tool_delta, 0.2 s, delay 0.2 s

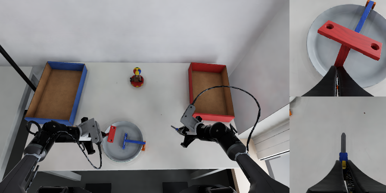R 186 769 254, -43 86 27, 55 1 83, 9. L -153 745 225, 60 77 21, 33 0 -94, 5. Camera 850, 3 87 48, 100 -3 0

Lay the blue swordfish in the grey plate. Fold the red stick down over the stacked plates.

R549457498506502481491 L503502525503499500500
